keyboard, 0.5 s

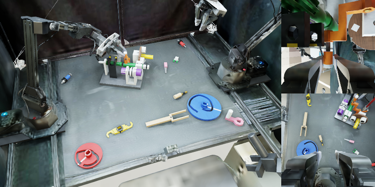R 235 514 831, -36 93 -12, -29 0 96, 28. L -82 708 897, 82 37 -44, 47 0 88, 15. Camera 864, 0 74 67, 100 0 0

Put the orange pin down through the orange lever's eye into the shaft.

L> f5 x4
